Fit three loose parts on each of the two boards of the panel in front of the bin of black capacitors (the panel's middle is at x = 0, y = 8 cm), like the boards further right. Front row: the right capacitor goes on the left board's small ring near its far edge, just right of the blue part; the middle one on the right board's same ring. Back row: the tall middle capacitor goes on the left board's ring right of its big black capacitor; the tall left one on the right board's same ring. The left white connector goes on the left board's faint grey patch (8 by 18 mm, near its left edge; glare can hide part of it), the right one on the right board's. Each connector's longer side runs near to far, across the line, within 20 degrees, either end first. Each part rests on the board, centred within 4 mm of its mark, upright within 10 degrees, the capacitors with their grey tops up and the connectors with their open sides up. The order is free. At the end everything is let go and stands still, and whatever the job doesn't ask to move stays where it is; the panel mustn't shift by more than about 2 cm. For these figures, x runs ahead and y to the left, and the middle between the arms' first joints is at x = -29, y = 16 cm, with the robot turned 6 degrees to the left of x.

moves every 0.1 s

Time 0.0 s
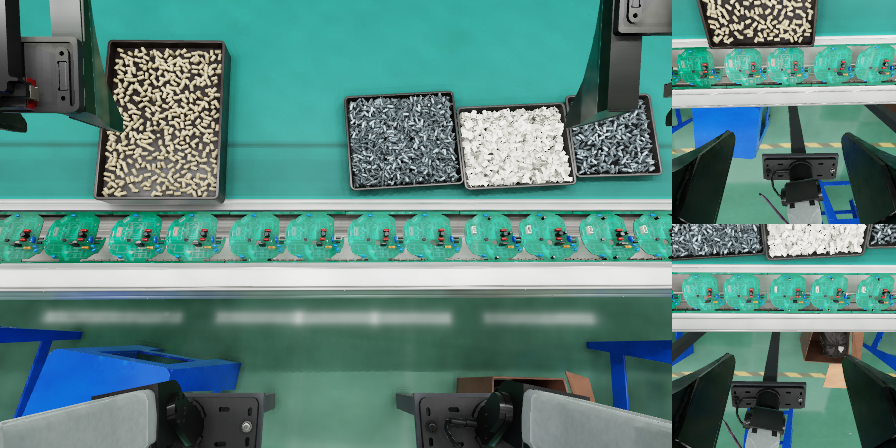C566 R566563307500587549600499502087 L439564309503589546600498498087

R496510506500500500460
R491520513500500500460
R487529520499498500460
R484528524501495500467
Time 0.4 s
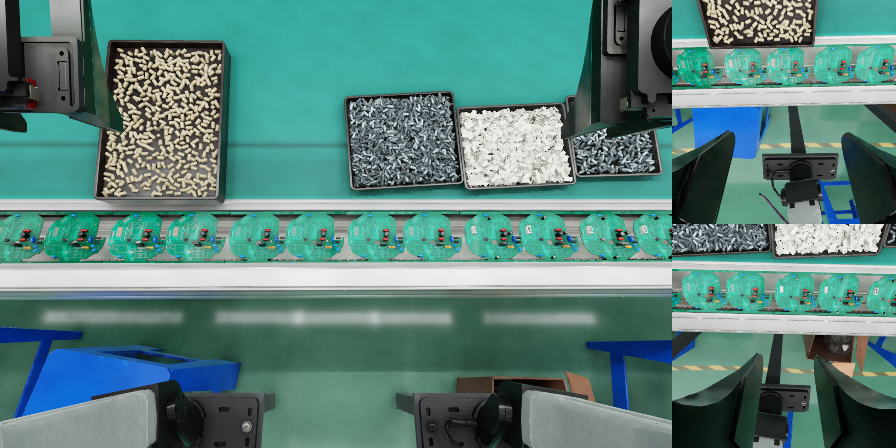C566 R563571310498589545600500504033 L439564309503589546600498498087

R486526527502495499474
R487529529501494499490
R486532531499493500500
R486534531498491500500
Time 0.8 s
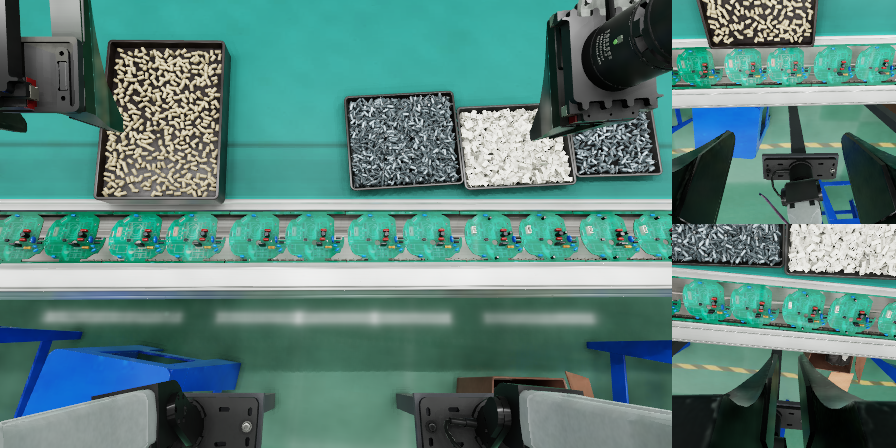C566 R558581317494590543599501511016 L439564309503589546600498498087

R490523523499493500500
R488523522500492499500
R485525522500490499500
R482533525498488499500
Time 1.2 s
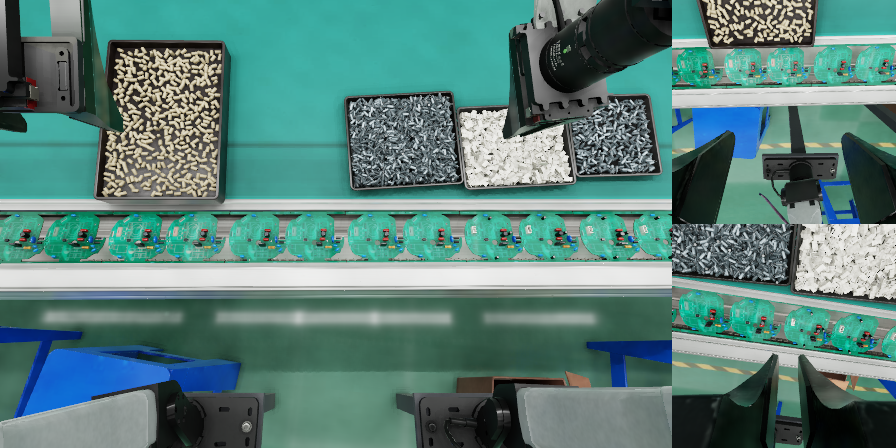C566 R555589324492591541598500518016 L439564309503589546600498498087

R487527519497491500500
R487527520498491500500
R485528520498490500500
R480534523498487501500
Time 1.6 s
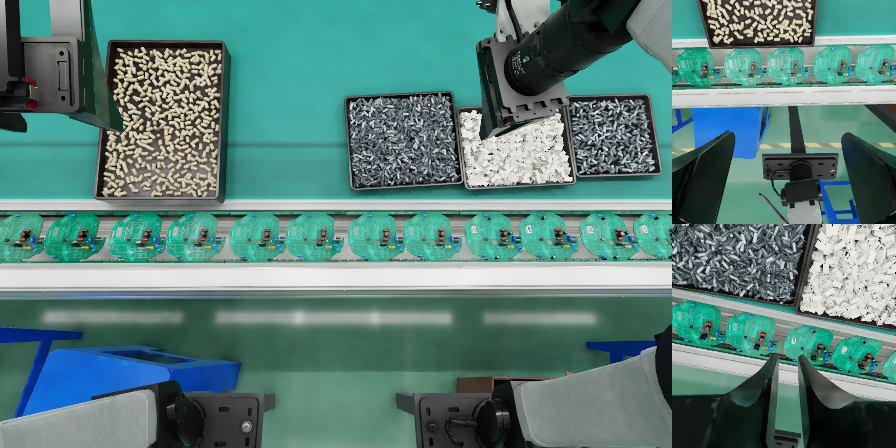C566 R552598330491592538597500525016 L439564309503589546600498498087

R484529517497490501500
R486529514497491501500
R487526512499492501500
R487528511498491501500
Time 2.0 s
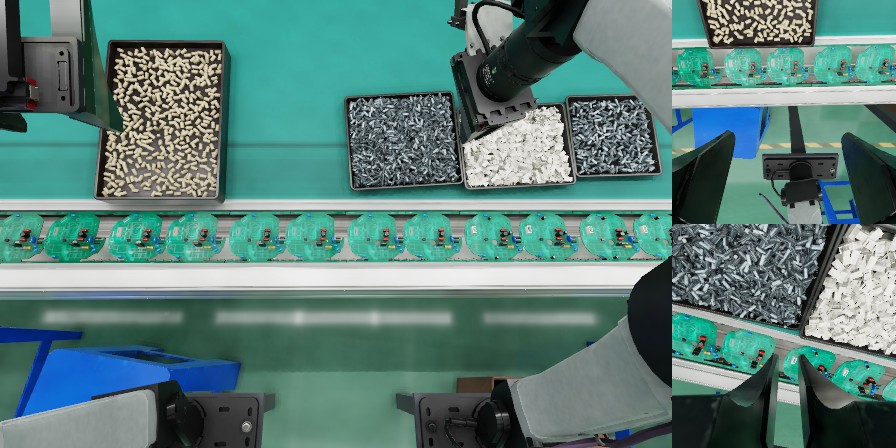C566 R549606335489593535595500531016 L439564309503589546600498498087

R487528509497492501500
R489522507498493501500
R490518505499495501500
R492516503499496501500
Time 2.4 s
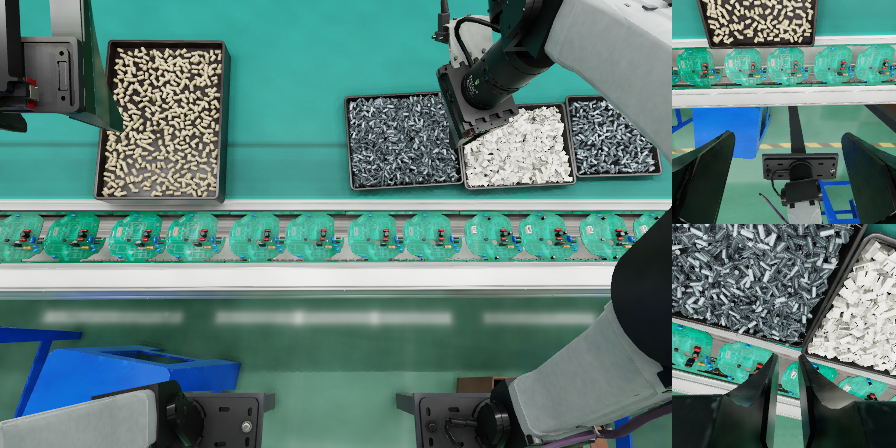C566 R548612337488594533594499534016 L439564309503589546600498498087

R492516503499496501500
R493517502498496501500
R493516501498497501500
R493515501498497501500
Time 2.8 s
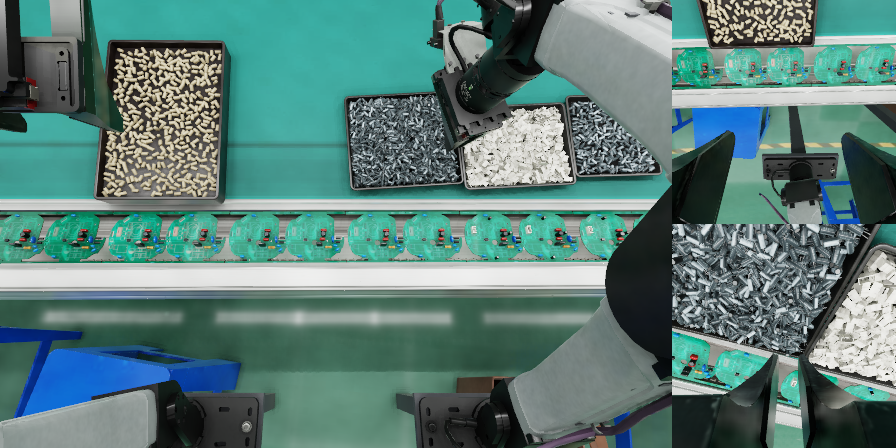C566 R547615338488593534594499535016 L439564309503589546600498498087

R493515500498497501500
R493513500498497501500
R494511499498497501500
R495508498498498501500
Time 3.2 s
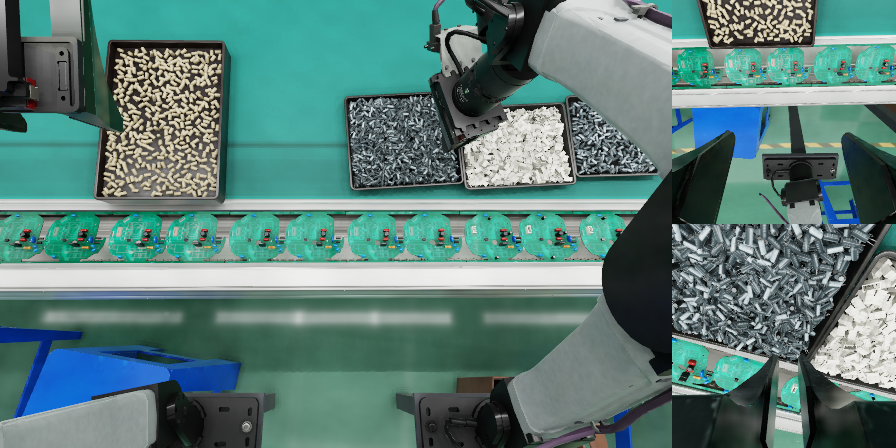C566 R547617339488593534594499535016 L439564309503589546600498498087

R495507498498498501500
R495507497498498501500
R495507497498498501500
R495507497498498501500
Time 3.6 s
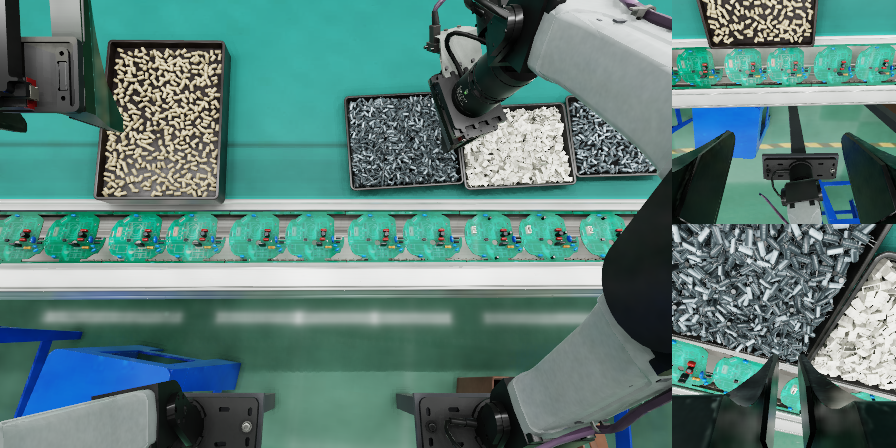C566 R547618339488593534594499535016 L439564309503589546600498498087

R495506497498498501500
R495506497498498501500
R495505497497498501500
R495505497497498501500
R495505497497498501500
R495505497497498501500
R495505497497498501500
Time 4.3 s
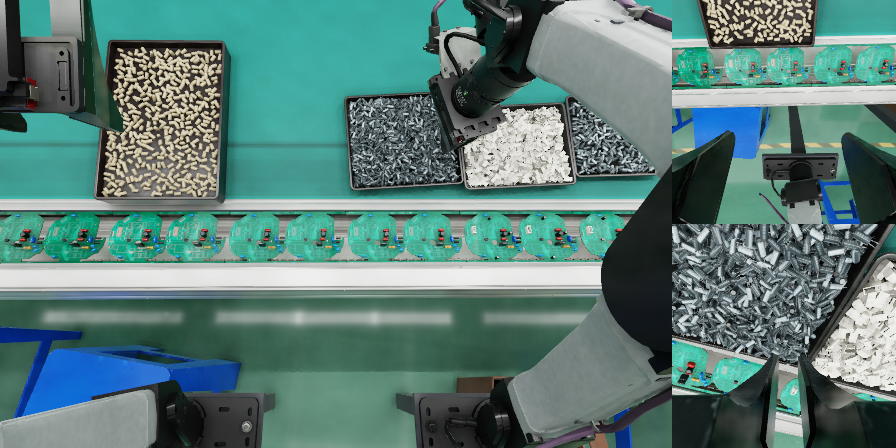C566 R546618339488593534593499536016 L439564309503589546600498498087

R495504497498498501500
R496501497
R498499498
R499499498
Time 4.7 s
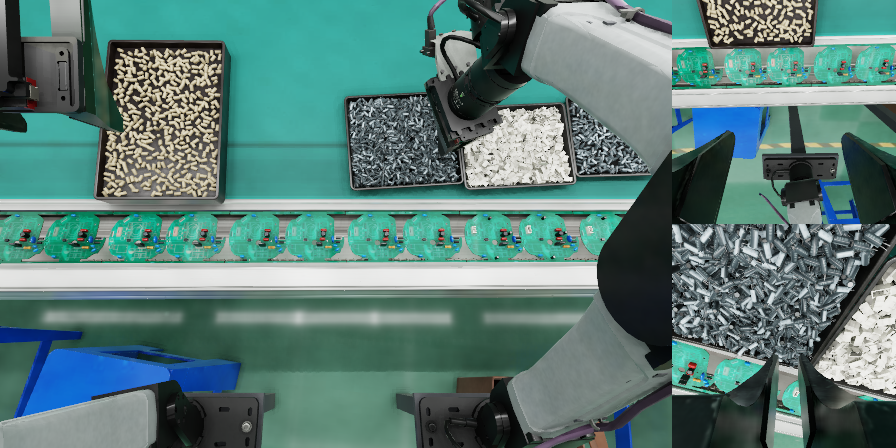C566 R546619339487594533593500536016 L439564309503589546600498498087

R499500498
R499499498
R499499498
R499499498
R499499498
R499499498
R499499498
R499499498
R500499498
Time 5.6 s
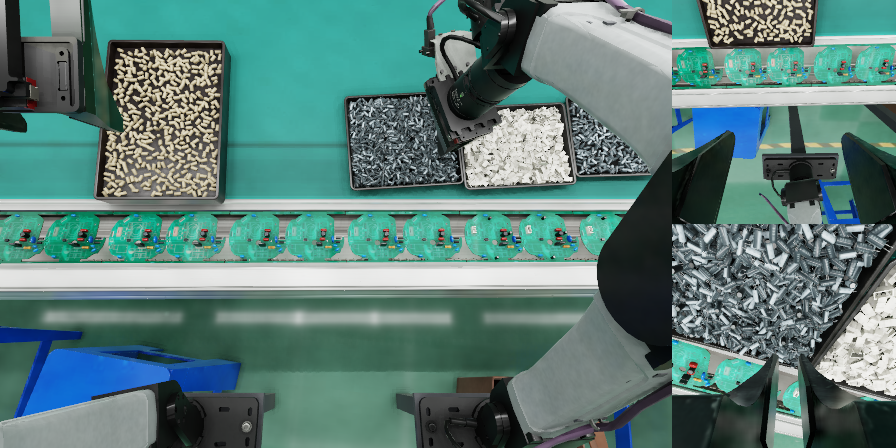C566 R545619339486594533593500537016 L439564309503589546600498498087

hold
R499503499
R498507500499499499500
R497510500
R497510499
R499511500
R500512501
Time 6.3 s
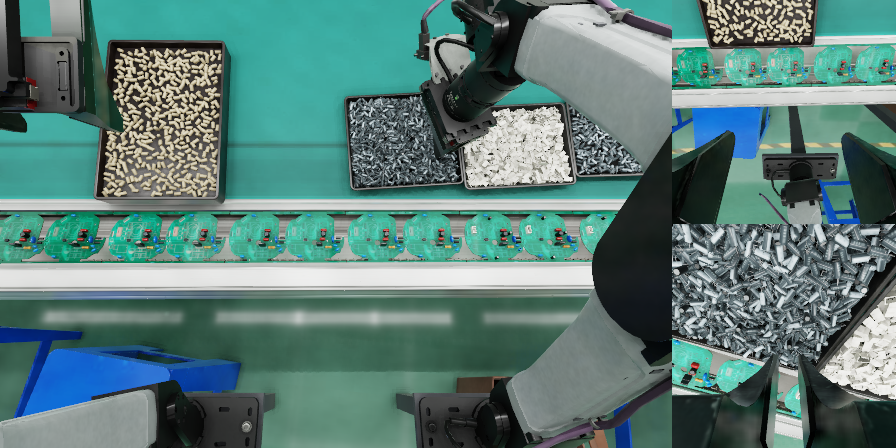C566 R544620339486594531592501538016 L439564309503589546600498498087

R500512501
R500513502
R500512503
R500509504
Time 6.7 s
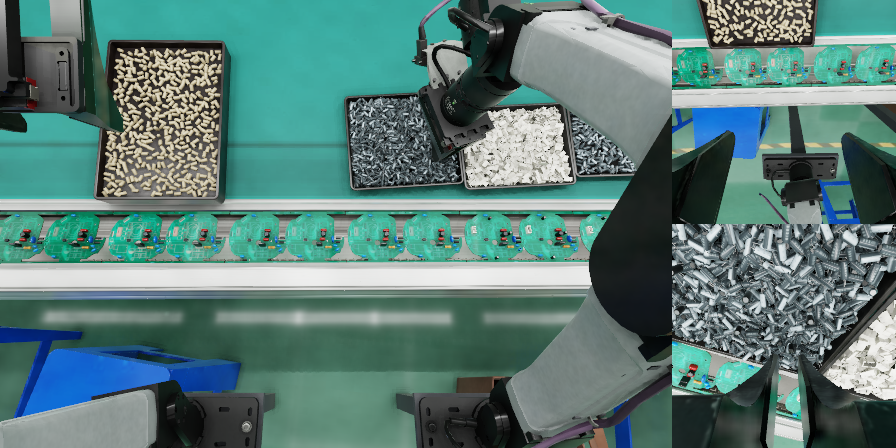C566 R544623338486594530592501539016 L439564309503589546600498498087

R500508504
R500506504
R501506503
R501506503
R501506503
R501506503
R501506503
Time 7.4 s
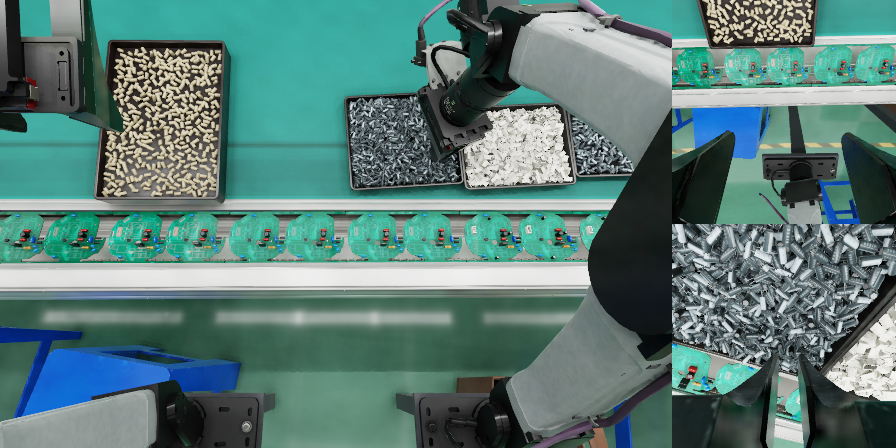C566 R544623339486594530592501539016 L439564309503589546600498498087

R501506503
R501505502
R501503501
hold
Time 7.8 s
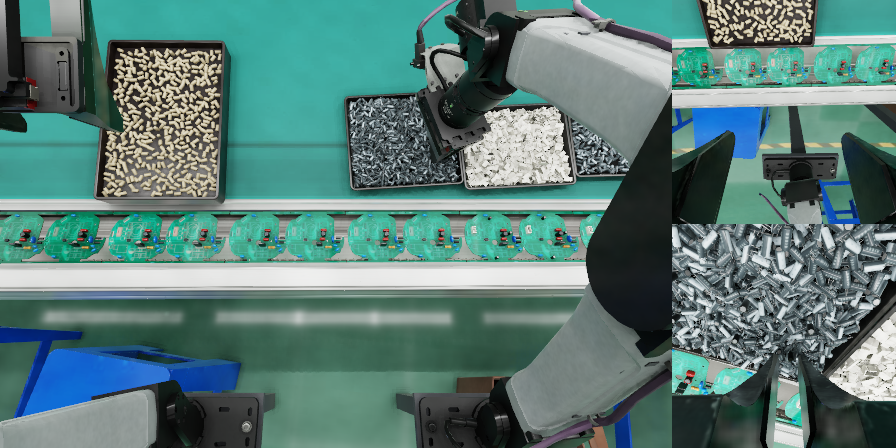C566 R544624339486594531592501539016 L439564309503589546600498498087

hold
hold
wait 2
R501499500500500500495
R500498500500500500495
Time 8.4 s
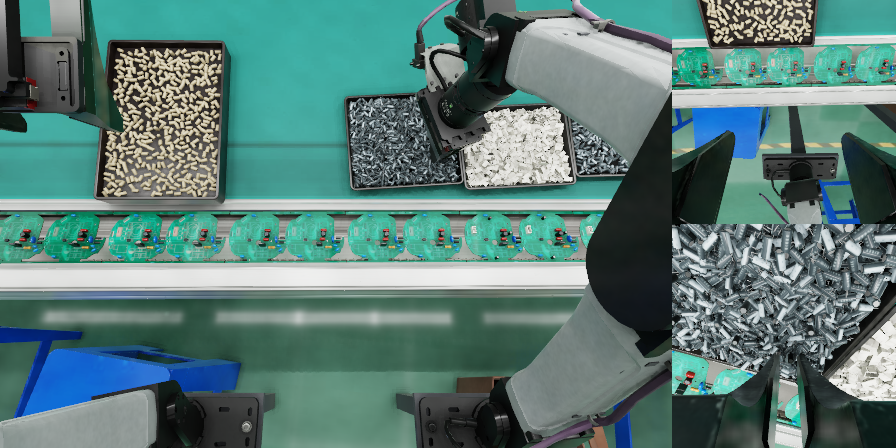C566 R544624339486594531592501539013 L439564309503589546600498498087

R500498500500500500495
R501498500500500500495
R500498500500500500495
R500498500500500500495
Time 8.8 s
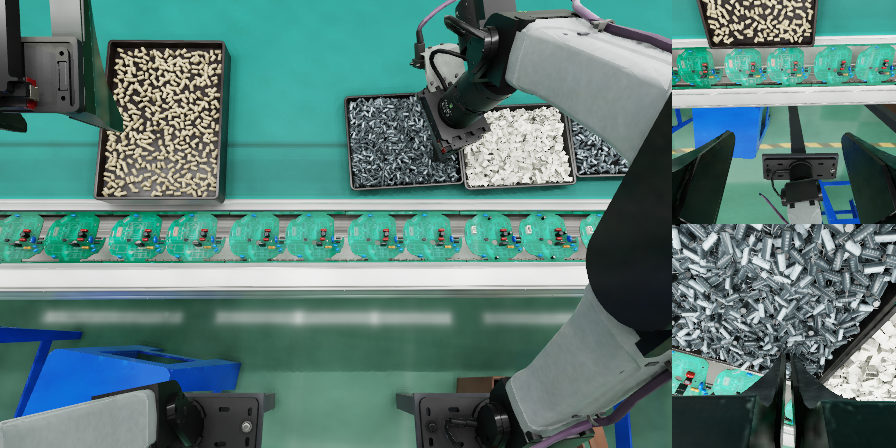C566 R544624339486594531592501539004 L439564309503589546600498498087

R500498500
R500498500
R501473500502500501500
R501448500505500501508
R492445489504500501500
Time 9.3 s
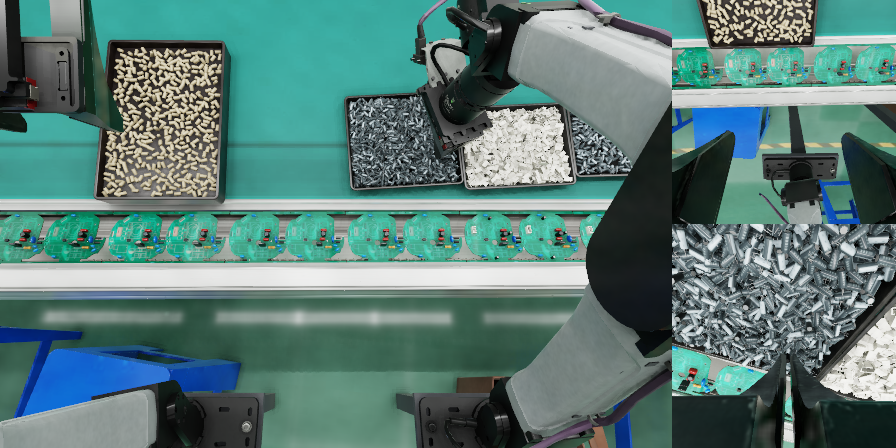C566 R543621340486594532592501539004 L439564309503589546600498498087

R484449477503500501500
R481461468
R475477467501501502500
R472490467501502502500
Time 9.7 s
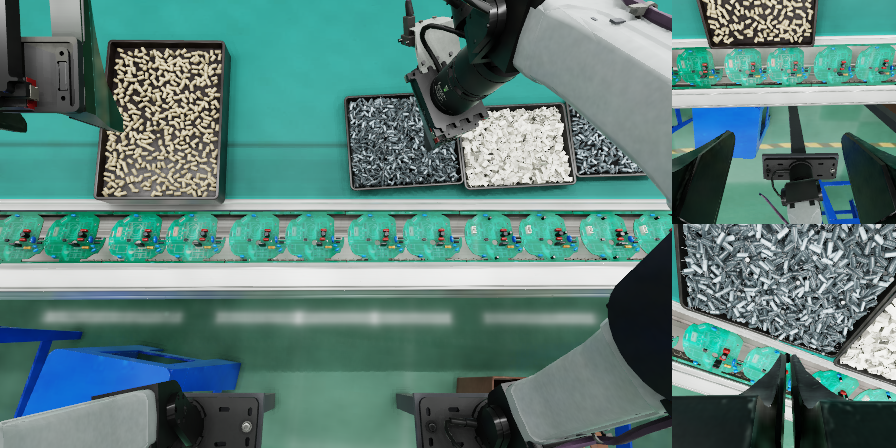C566 R535612333483593534591502542004 L439564309503589546600498498087

R473495471502503502500
R472498477505504502500
R474500482508505502500
R475502483508505502500
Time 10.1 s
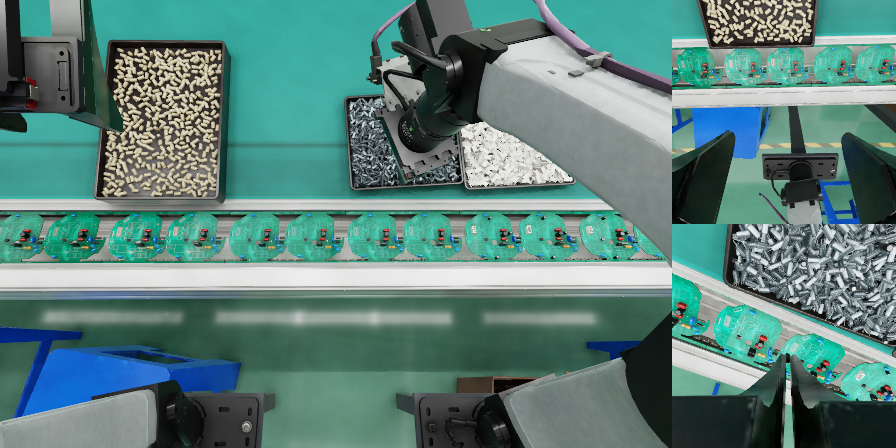C566 R525617322482594530590503542004 L439564309503589546600498498087

R479510489508505501500
R485515497507505501500
R490517501507505500500
R492514505507505500500
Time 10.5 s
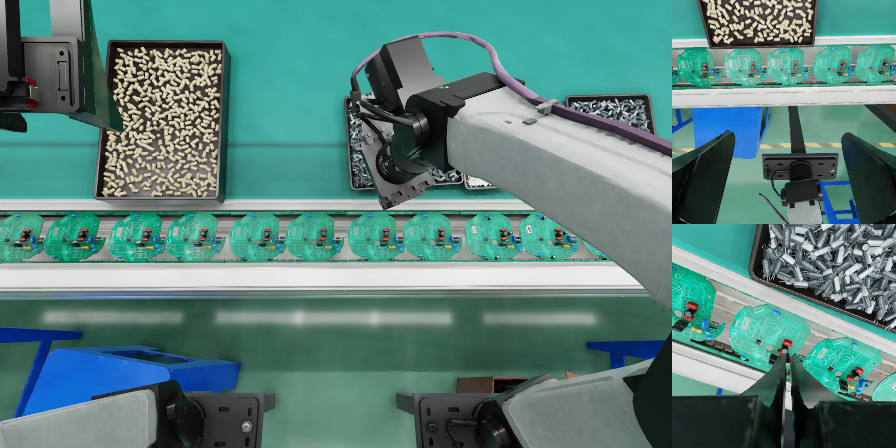C566 R520625316483593531591502541004 L439564309503589546600498498087

R493509506506504500500
R496508507505504500500
R498509508504504500500
R500512506503503499500
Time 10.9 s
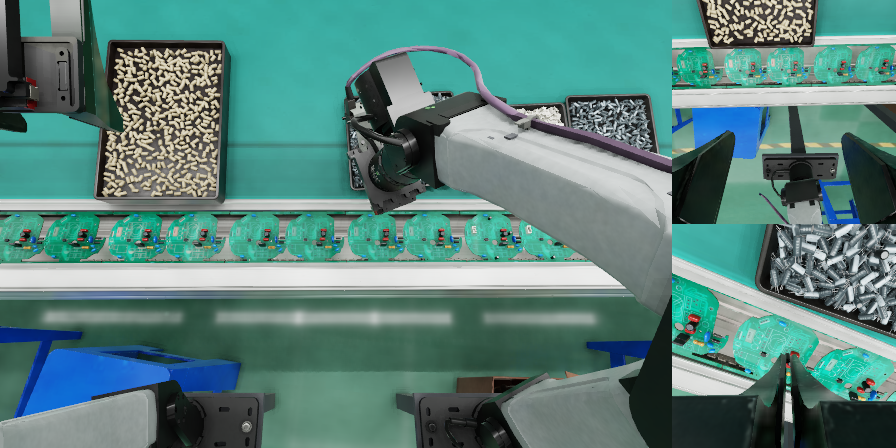C566 R518628317484593534592502540004 L439564309503589546600498498087

R500511505502502499500
R500509504502502499500
R500508505503502499500
R500508504503502499500
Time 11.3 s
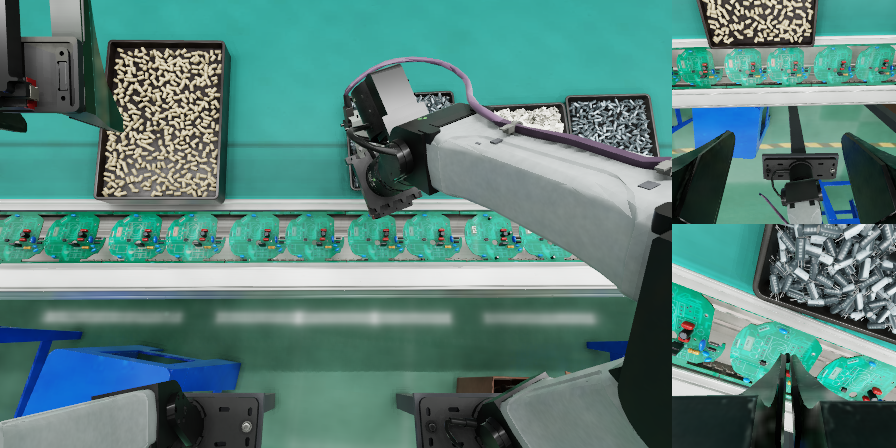C566 R517631317484593534592501539004 L439564309503589546600498498087

R501508504
R501505504
R501502505
R502500504
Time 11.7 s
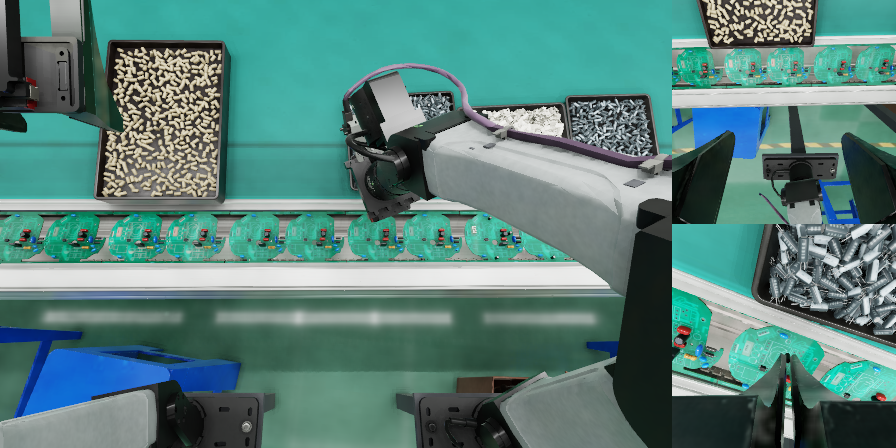C566 R517633317484592535592501539004 L439564309503589546600498498087

R502500504
R502500503
R502500503
R502500503
R502500503
R502500503
R502500502
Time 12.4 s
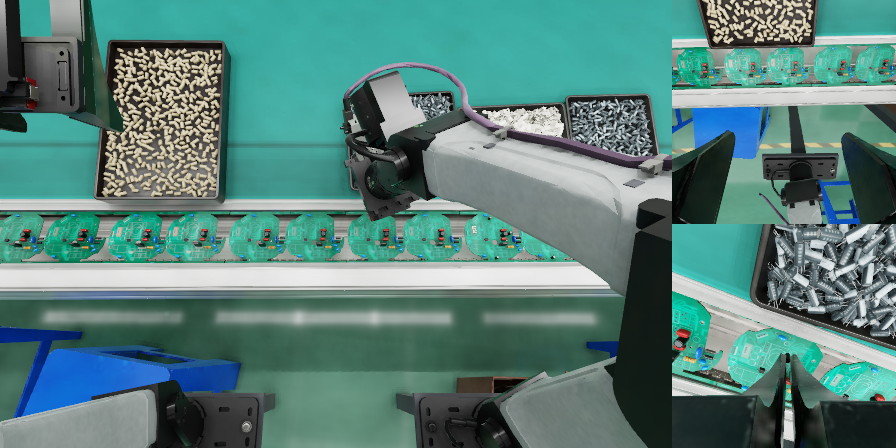C566 R517633317485592536592500539004 L439564309503589546600498498087

R502500501
hold
hold
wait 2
R500503500
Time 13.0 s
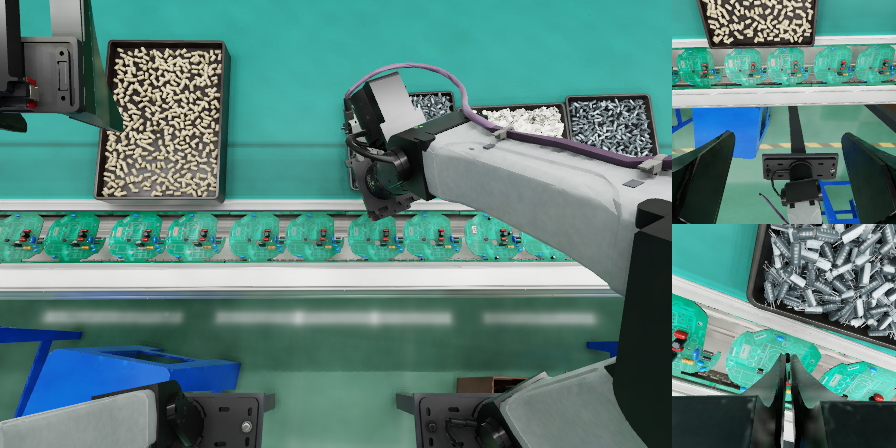C566 R518633317486592536592500538004 L439564309503589546600498498087

R499506500
R499508500
R498508501
R498508501
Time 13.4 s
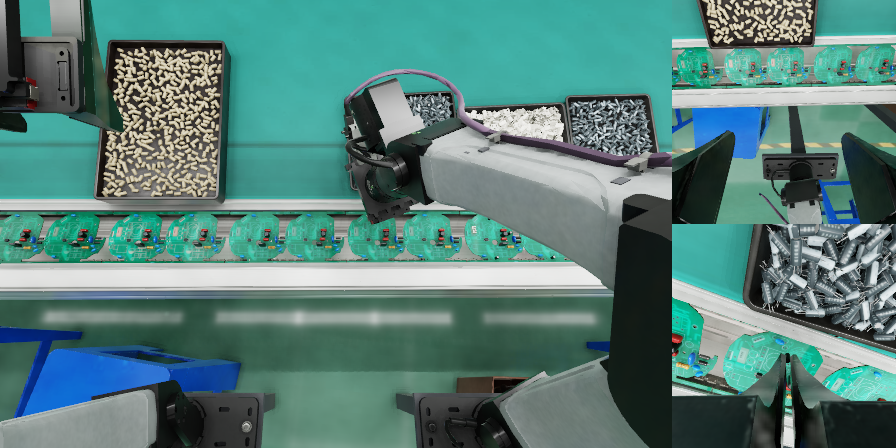C566 R518635317486592536593499538004 L439564309503589546600498498087

R498506501
R498506501
R498504501
R498503501
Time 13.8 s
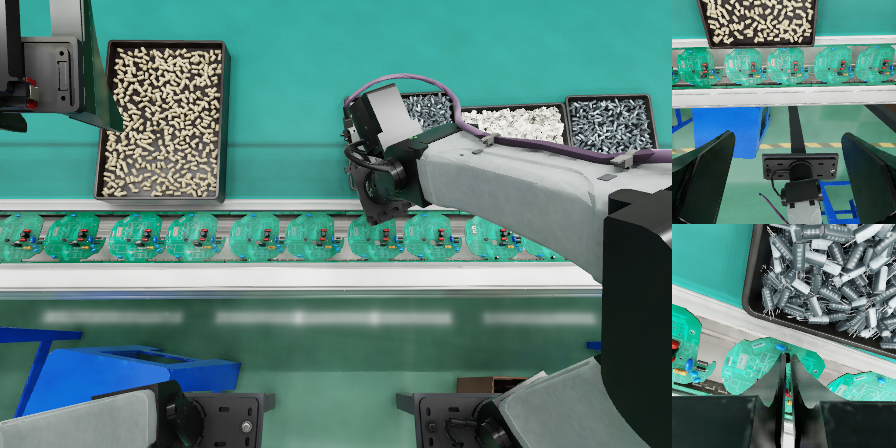C566 R517637317486592536593499538004 L439564309503589546600498498087

R499502500
hold
hold
hold
hold
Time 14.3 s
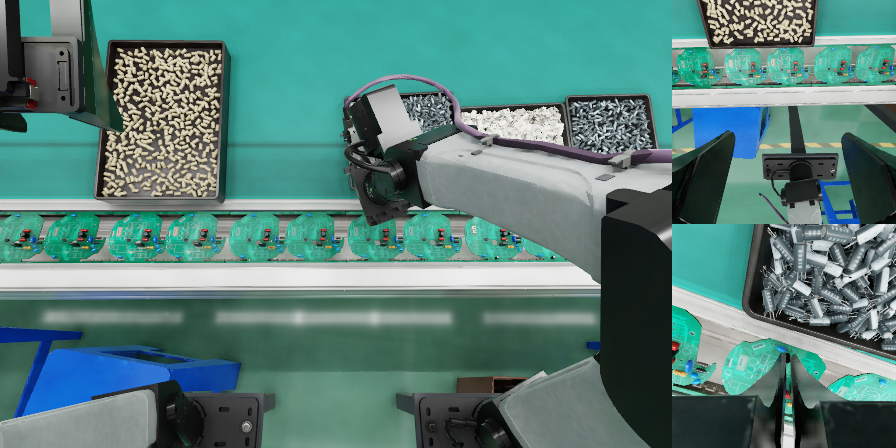C566 R517637317486592537593500538004 L439564309503589546600498498087

R499500500500500499514
R499500500500500499506
hold
R500498501500501500495
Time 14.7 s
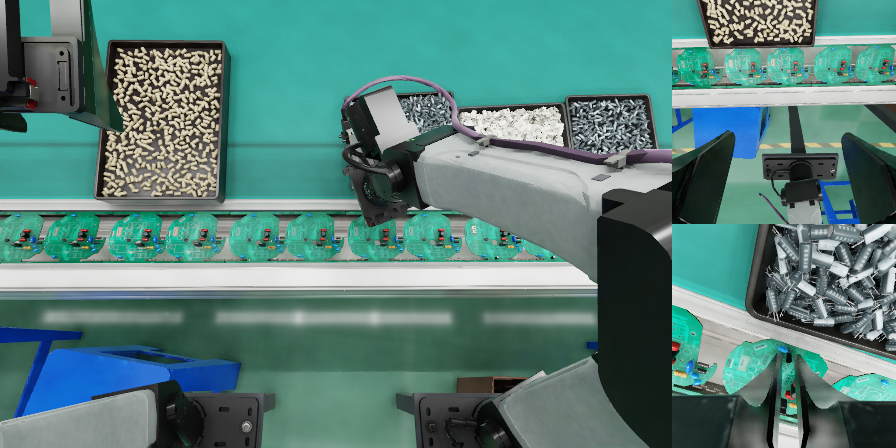C566 R517637317486592537593499538010 L439564309503589546600498498087

R500476503502501501500
R498454505503500502500
R501437506502498504507
R503423509502497506507
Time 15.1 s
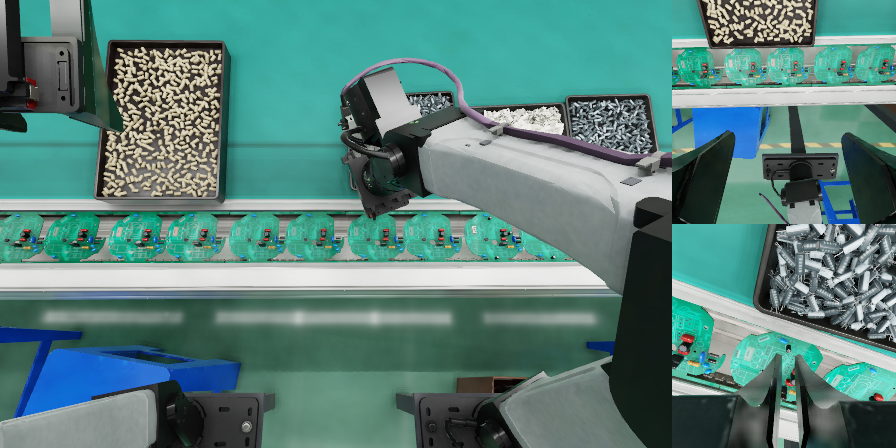C566 R516629319485591538593499537013 L439564309503589546600498498087

R514433511497496504505
R526450512491496502500
R532467512489495501500
R531481512488494500500
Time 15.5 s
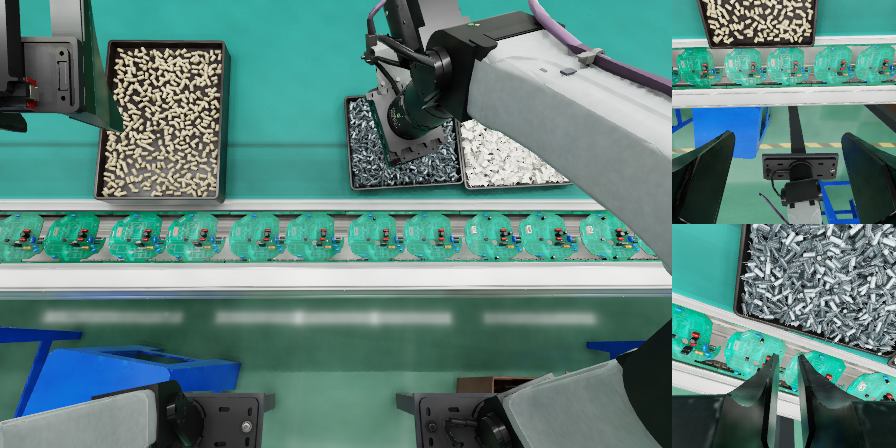C566 R524612329485591540593500536015 L439564309503589546600498498087

R526488508489493501500
R522494511492493501500
R518497512494494502500
R515501513495495502500
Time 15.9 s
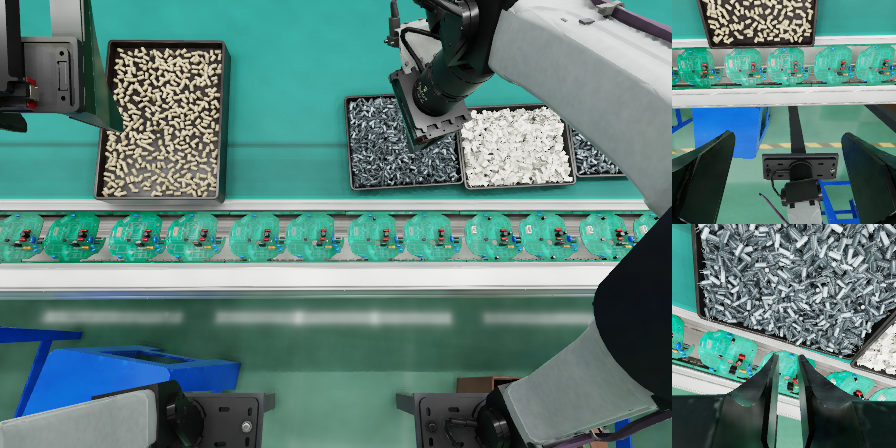C566 R532612336486593534593501537015 L439564309503589546600498498087

R509500509496495502500
R503502504497496502500
R499503501498497502500
R498505500499498502500
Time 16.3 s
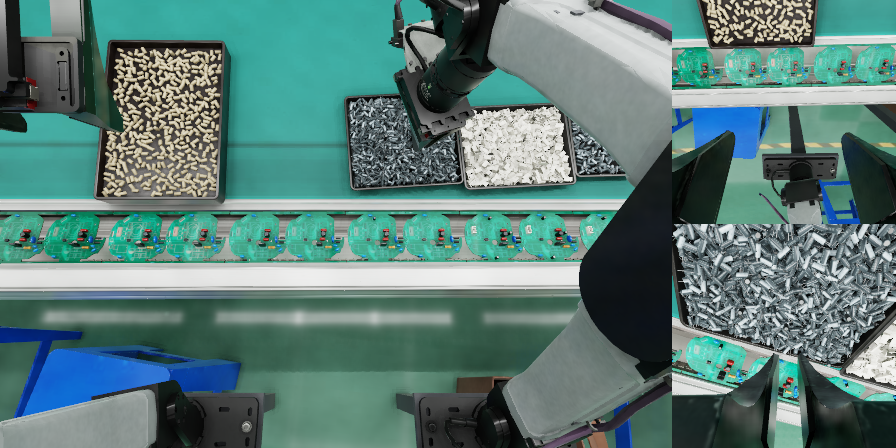C566 R534615338487594532593500538015 L439564309503589546600498498087

R498506500
R498508500499498501500
R498510501
R498511501500499500500
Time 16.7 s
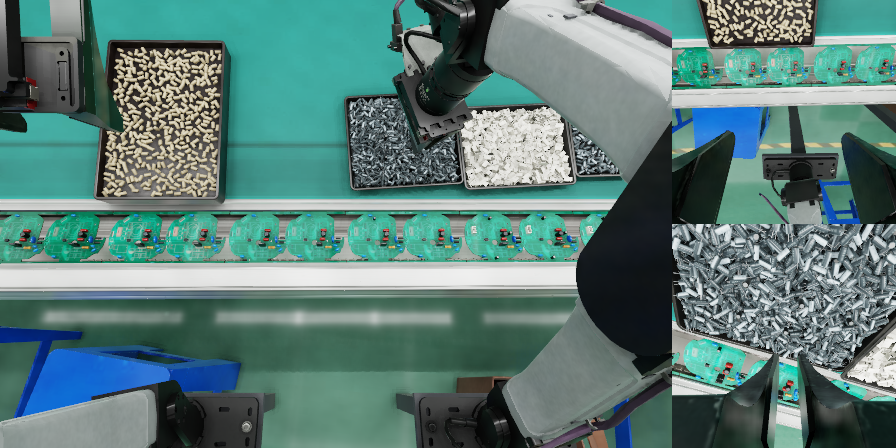C566 R534617338487594531593501538015 L439564309503589546600498498087

R499511502
R498507502
R498504502
R499502501
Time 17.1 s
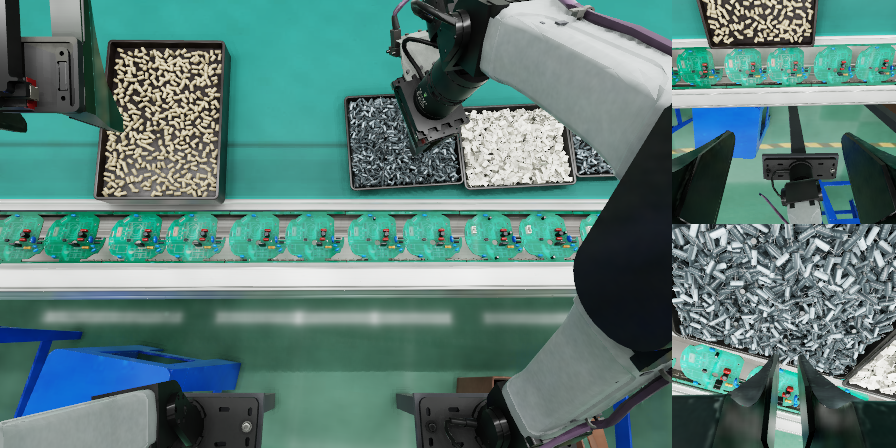C566 R534619338486594532593500538015 L439564309503589546600498498087

hold
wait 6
R498504500
R498508501
R497510502500500499500
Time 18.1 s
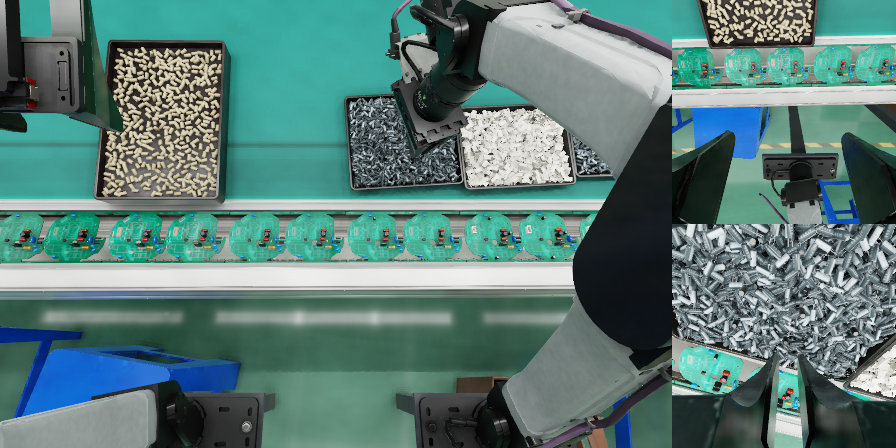C566 R534620338487594532593501538015 L439564309503589546600498498087

R497507502
R497506503
R499505504
R500505503
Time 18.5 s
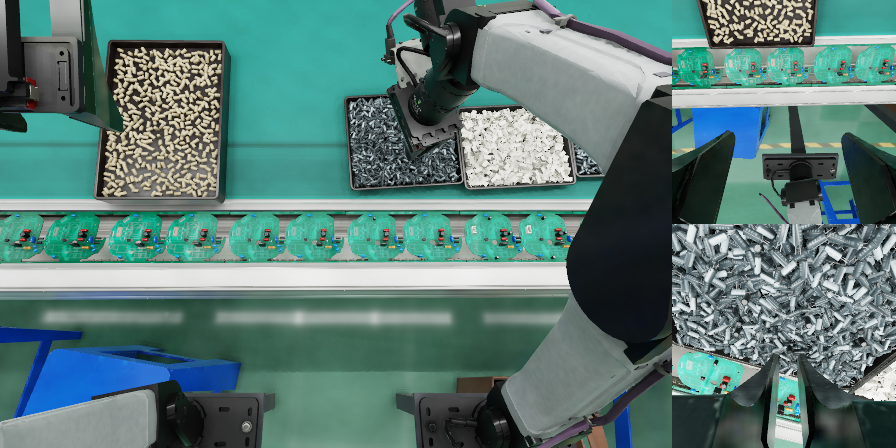C566 R533622339486594531592501539015 L439564309503589546600498498087

R500506503
R500506502
R500504502
R500502502
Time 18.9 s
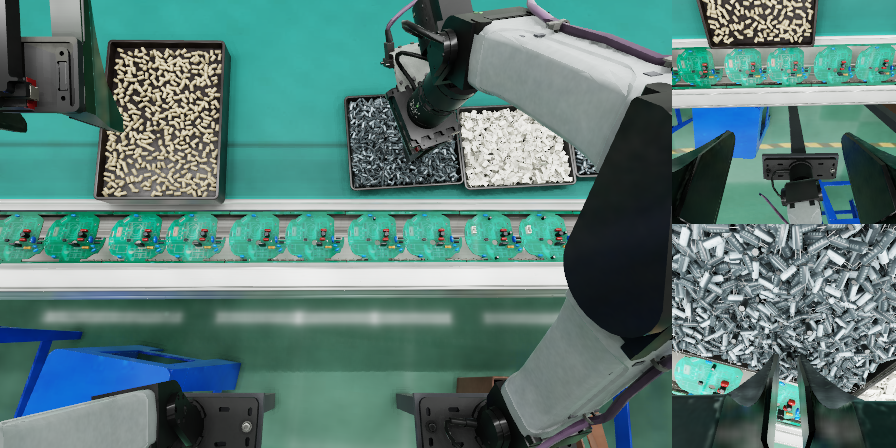C566 R533624339486594531592501539015 L439564309503589546600498498087

hold
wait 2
R500498502500500500495
R500497502501500500495
R500496502501500501495
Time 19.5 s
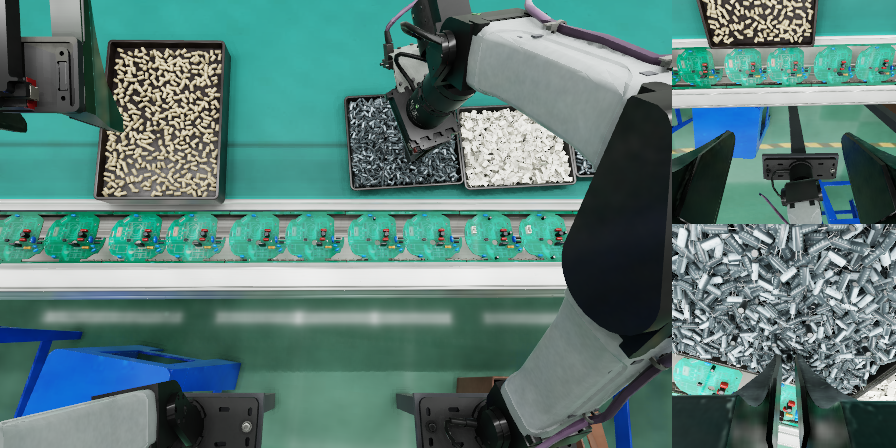C566 R533624339487594531592500539010 L439564309503589546600498498087

R500496502501500501495
R500496502501500501495
R500496502501500501495
R500495502
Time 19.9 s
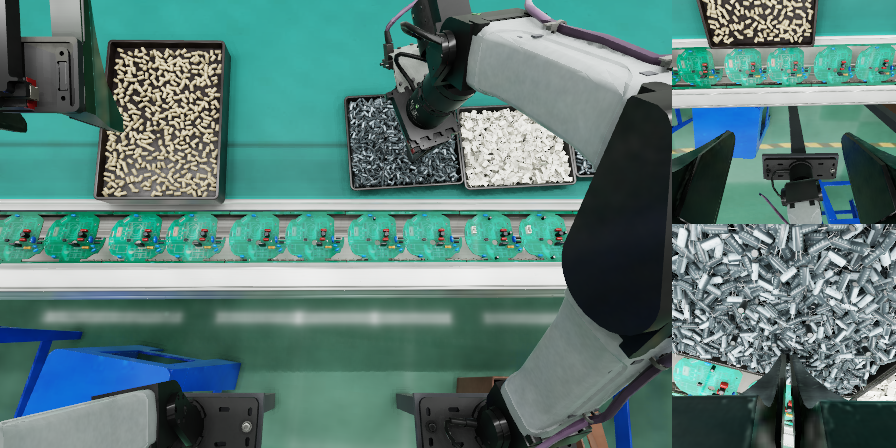C566 R533624339487594531592500539004 L439564309503589546600498498087

R500495502
R500471501503500501500
R500446501505500501508
R505445487504499503500
R511452470503498504500
R515466453500497505500
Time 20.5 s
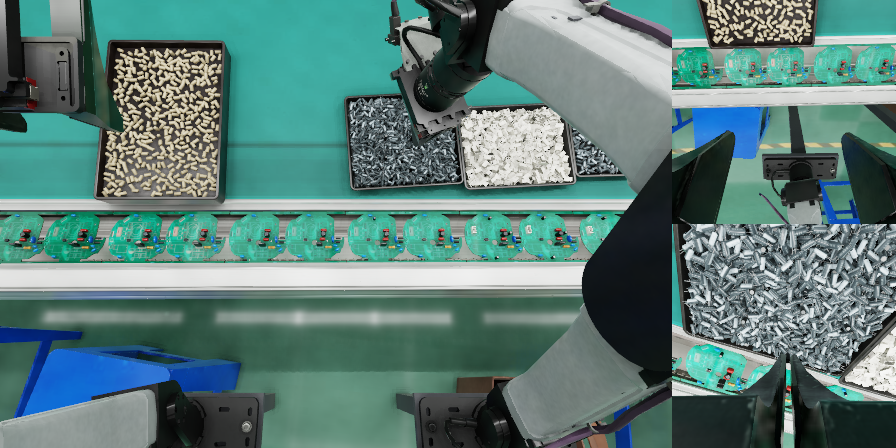C566 R534613338485592537592499539004 L439564309503589546600498498087

R519488448500497505500
R519504451502497505500
R514509462503497504500
R508513481507498503500
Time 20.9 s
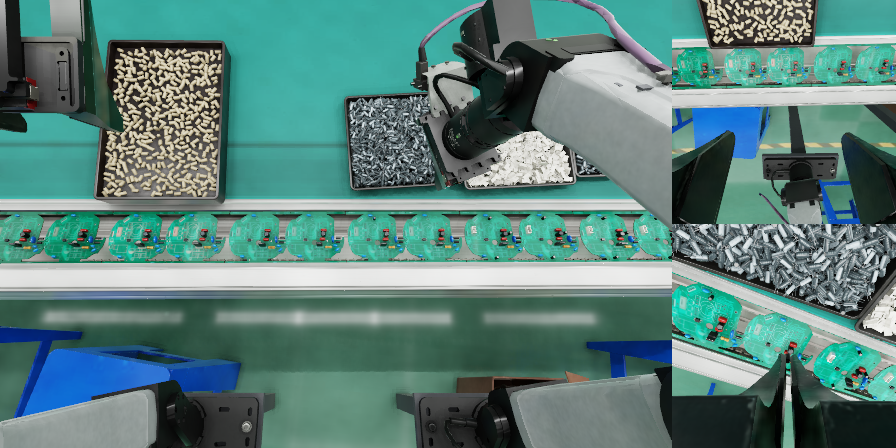C566 R540617320484593532592502539004 L439564309503589546600498498087

R505515494510498502500
R505520496509499502500
R505513500508500501500
R502507507508500501500
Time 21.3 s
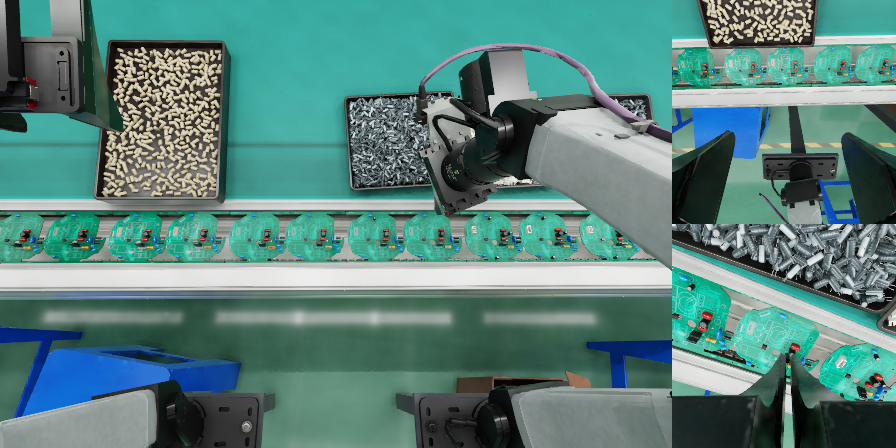C566 R542627316485593533592501539004 L439564309503589546600498498087

R499503510508500501500
R499505507506500500500
R499507504503501500500
R499507503
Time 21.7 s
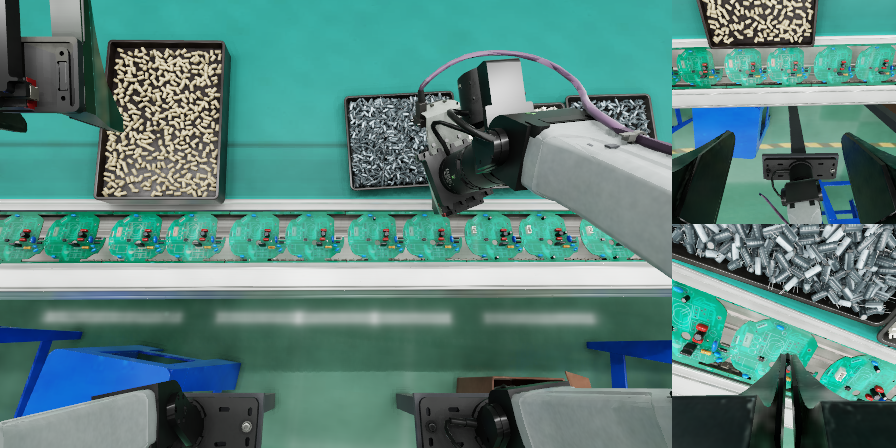C566 R542629317484592537592500539004 L439564309503589546600498498087

R499508502
R499510500500501499500
R499510499
R499510500499502499500
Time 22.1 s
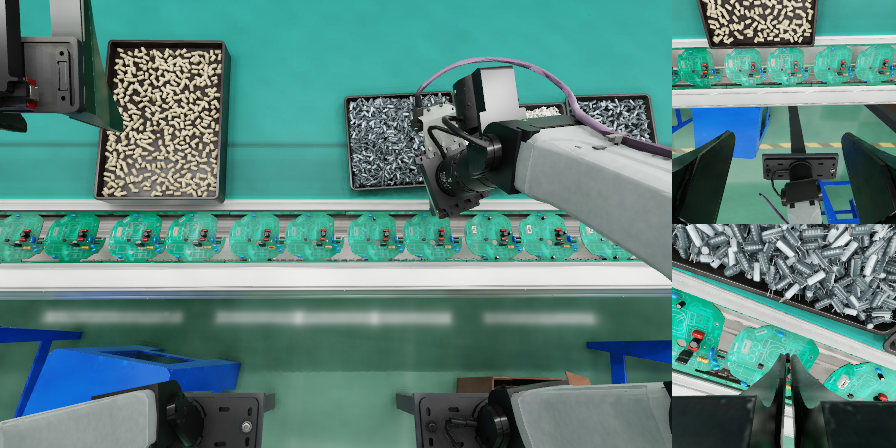C566 R541632317484592536592500539004 L439564309503589546600498498087

R500508500
R500505500
R500502499
hold
